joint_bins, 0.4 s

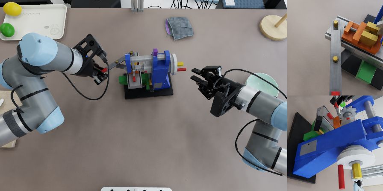R joints 31 -79 87 0 80 317, 519 -217 157, 65 64 -41, 50 4 87, 31. L joints -39 -122 -88 -126 -110 -17, 543 132 121, 25 -35 -90, -82 -57 0, 32. Camera 211 -16 774, 34 -2 -94, 0 -100 1

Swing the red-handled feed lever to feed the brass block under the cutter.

128 128 128 128 128 128 88 127 128 127 129 127 128 93
